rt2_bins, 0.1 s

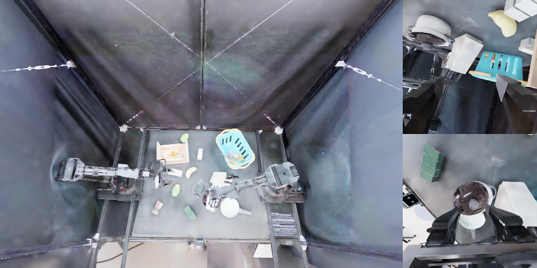R -88 -69 105, 3 8 -100, 94 -34 0, 57. L 27 165 160, 6 -89 -45, 95 19 -23, 64. Camera -231 10 1258, 44 -1 -90, 1 -100 1

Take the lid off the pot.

0 128 128 126 128 128 128 31 128 128 128 128 128 128 0
